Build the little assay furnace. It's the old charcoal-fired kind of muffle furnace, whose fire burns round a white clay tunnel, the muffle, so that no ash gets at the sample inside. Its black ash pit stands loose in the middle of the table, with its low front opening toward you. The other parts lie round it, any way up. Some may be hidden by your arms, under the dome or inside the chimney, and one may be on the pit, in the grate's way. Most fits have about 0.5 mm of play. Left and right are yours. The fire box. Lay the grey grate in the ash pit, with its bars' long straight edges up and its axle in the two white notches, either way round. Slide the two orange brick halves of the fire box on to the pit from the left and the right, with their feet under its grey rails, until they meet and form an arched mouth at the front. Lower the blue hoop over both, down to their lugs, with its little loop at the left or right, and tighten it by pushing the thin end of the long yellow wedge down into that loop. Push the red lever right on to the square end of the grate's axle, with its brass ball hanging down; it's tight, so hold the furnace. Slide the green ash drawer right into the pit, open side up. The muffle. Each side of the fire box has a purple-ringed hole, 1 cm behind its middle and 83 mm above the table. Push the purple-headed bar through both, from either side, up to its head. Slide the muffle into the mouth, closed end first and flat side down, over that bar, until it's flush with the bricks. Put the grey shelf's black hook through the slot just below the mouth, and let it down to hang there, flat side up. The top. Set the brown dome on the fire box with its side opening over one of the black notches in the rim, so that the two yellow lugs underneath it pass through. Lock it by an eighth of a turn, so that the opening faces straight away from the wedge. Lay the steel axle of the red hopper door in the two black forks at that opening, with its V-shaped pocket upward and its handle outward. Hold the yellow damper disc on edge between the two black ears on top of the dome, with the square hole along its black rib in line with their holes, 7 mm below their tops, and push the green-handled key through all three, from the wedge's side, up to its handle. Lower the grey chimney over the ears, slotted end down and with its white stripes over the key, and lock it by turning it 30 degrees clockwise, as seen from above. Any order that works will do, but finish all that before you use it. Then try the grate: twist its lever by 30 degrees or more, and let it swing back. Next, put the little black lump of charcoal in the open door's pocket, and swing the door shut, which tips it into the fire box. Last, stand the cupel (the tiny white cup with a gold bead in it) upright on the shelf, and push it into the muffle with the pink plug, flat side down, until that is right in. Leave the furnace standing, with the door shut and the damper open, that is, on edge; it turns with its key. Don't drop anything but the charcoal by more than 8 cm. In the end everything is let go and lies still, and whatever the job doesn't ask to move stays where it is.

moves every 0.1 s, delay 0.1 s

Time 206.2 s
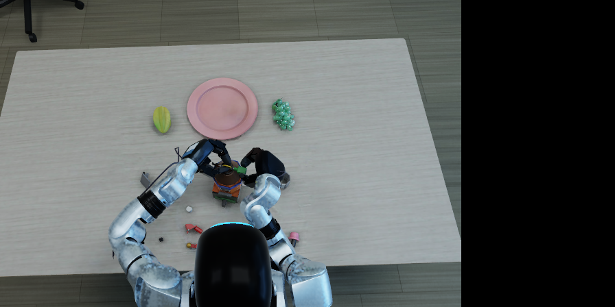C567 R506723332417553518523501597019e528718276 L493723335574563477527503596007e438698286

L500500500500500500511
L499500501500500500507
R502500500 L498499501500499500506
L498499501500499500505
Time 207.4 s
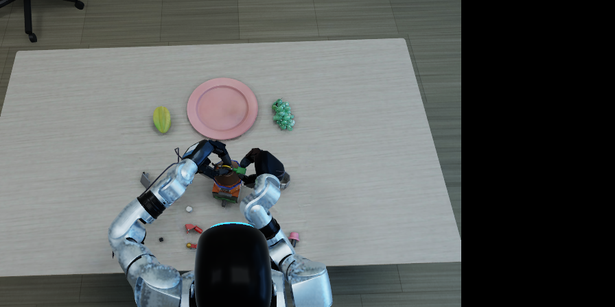C567 R505723332417553517522502598019e528718276 L492723335574564477527504596012e437697286

R500500501500498500490 L480479508
L483479508
L488482507
L497487505
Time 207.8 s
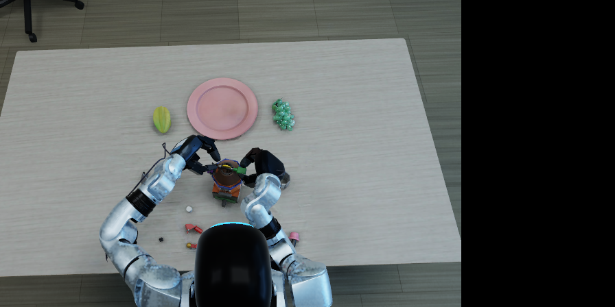C567 R505723332417553516521502598019e529718277 L485718336573564476527506596012e434694285

L499491504
L501493503
L502493503
L502494503
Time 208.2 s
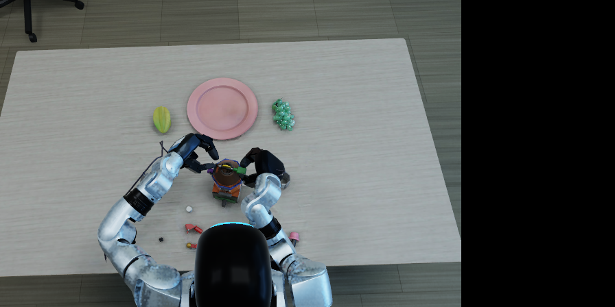C567 R505723332417553516520502598019e529718277 L485718336574563476527506596012e433693285

L502494503
L502495502
L501497502
hold
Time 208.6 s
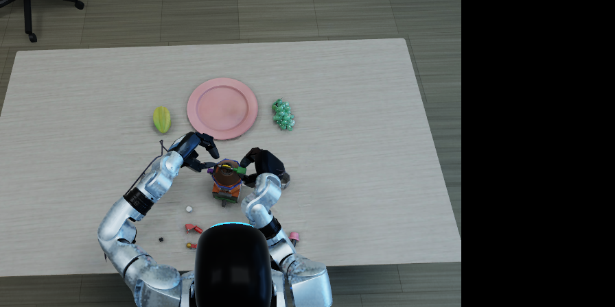C567 R505723332417553516520503598019e529718277 L485716337574563477527504596012e433693285

hold
hold
hold
R500500500500500500517
R500500500500500500517
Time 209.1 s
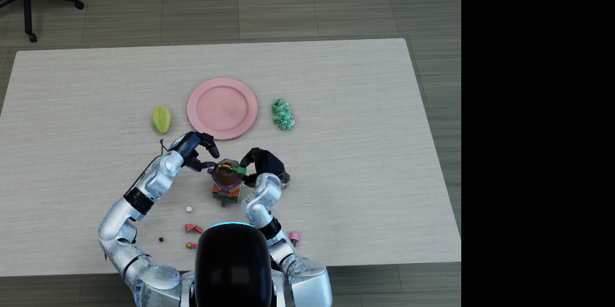C567 R505723332417553516520503598019e529718277 L485716337574563477527504596012e433693285

R501500500500500500513
R501500500500500499509
R501500500500500499507
R501500501500501499507
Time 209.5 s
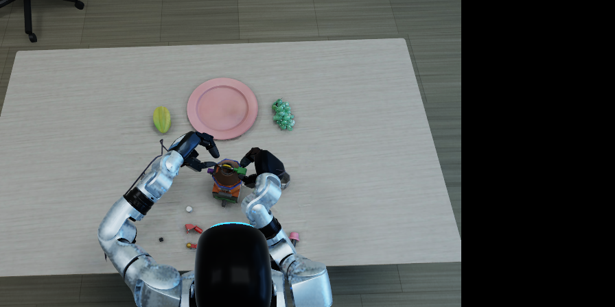C567 R505723332417553515520503598024e529718277 L485716337574563477527504596012e433693285

R501500501500501499506
R508495499500500500506
R515491497500500500505
R518488496501500500505
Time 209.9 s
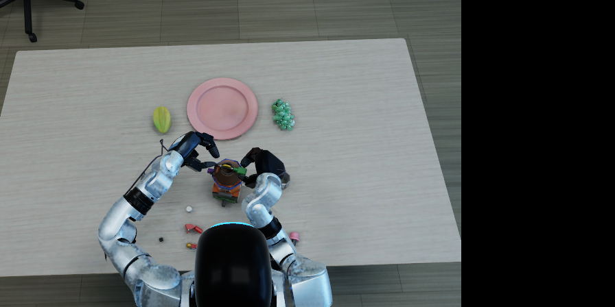C567 R507722331417554514519503598024e530718277 L485716337574563477527504596012e433693285

R517488497501501500505
R510492498500501501505
R505496500500501501505
R502498501500501500505
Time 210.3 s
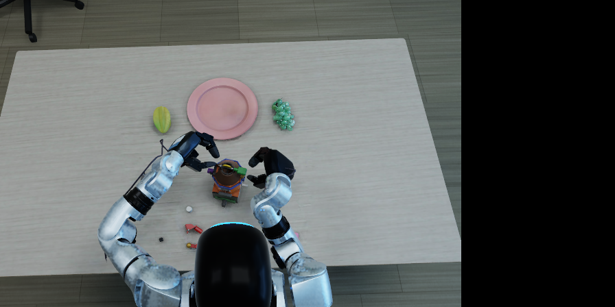C567 R511719331417554515519503598024e533718278 L485716337574563477527504596012e433693285

R501499501500500500505
R502499501500500500505
R501500500500500500505
R501500500500500501505
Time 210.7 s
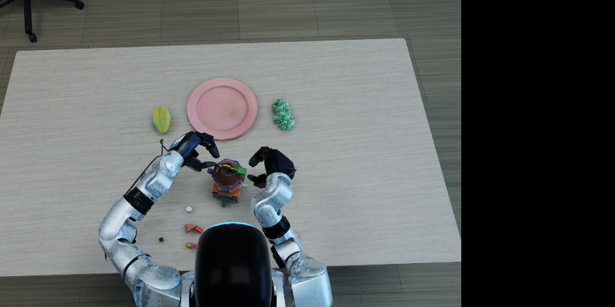C567 R511719331417554515520503598024e533718278 L485716337574563477527504596012e434693285

R500500500500500501505
R500500500500500500505
R501501500500500500505
R500501500500500500505
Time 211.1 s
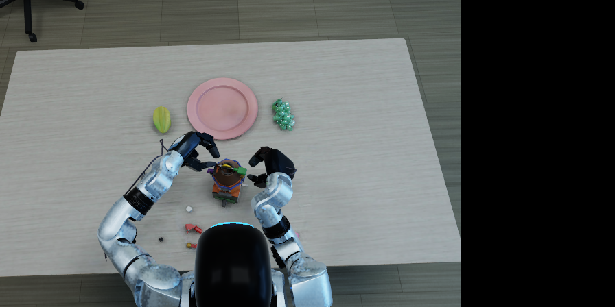C567 R511719331417553515519503598024e534719277 L485716337574563477527504596012e432693284

R517497483501504501531 L477498494499500495500
R534493467502507503531 L455495489498500489500
R551504462505515506526 L440503476498500484500
R554516466508520509517 L440510468500499481500
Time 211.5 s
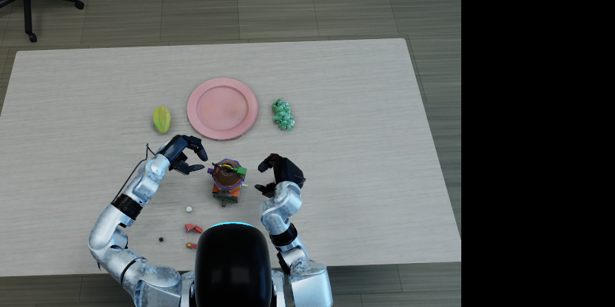C567 R522720322418552522527502596044e538721268 L472718333580556476526505597012e427693276

R552536479509523513512 L442517461502498484500
R546545490511525515509e481503429 L444518461504496487500
R538553509512525515507e468500456 L447521461504495495500
R536557522512525511506 L448524461503495501500
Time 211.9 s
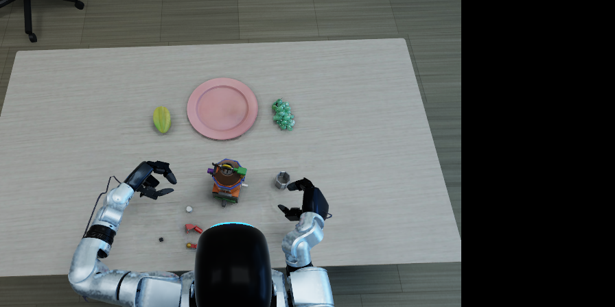C567 R540738318423535554557500582050e539724251 L450728316588543481520502598012e421694260

R523556534508520508506 L459520469501497505500
R509552540505515507506 L469516477500498505500
R498536534502508505505 L483510486499499504500
R494526523500504503505 L491507491498499502500
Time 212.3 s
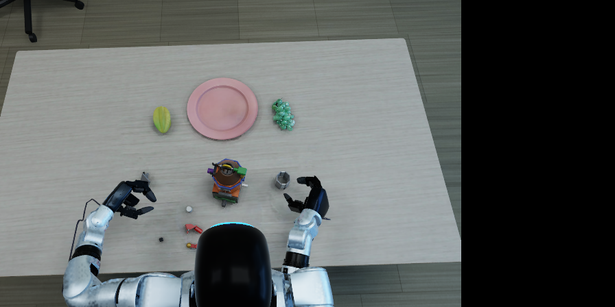C567 R543752331431526567569499572051e534724254 L441732310587547484518501598012e420694254

R496514509499502501505 L496504494
R498506503499501501505 L497504495
R500502499500500501505 L497504495
R499500500500500501505 L497504495
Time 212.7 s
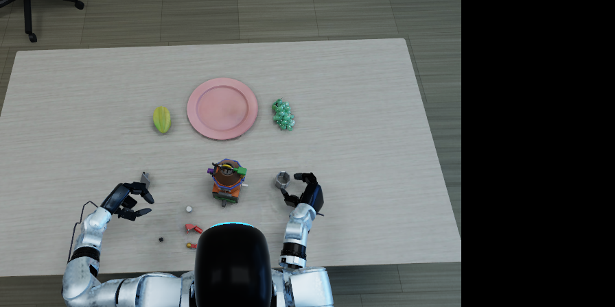C567 R543755333432526569571500570051e534724258 L441733309587547484518501598012e420694254

R498500500500499500505 L498503496
R499500500500499500505 L499502497
R499500500500499500505
R499500500500500500505
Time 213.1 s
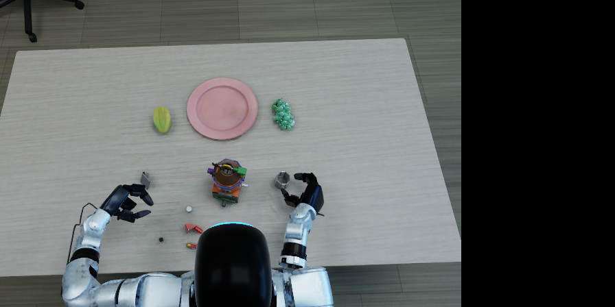C567 R543755333432526569571500570051e534724258 L440733308587547484517502598012e420694254

R498500499500500500505
R499500499500500500505
R499500499500500500505
R500500500500500500505
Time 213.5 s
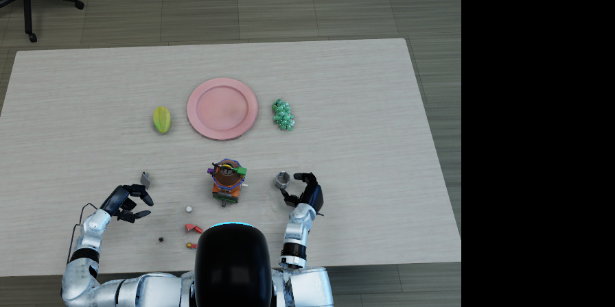C567 R542755333432525568571500571051e533724259 L440733308587547483517503598012e420693254

R500500500500500500505
R494503506500500500505
R489505512500501500505
R486506514500500500505
R487505513500500500505
R493503508500500500460
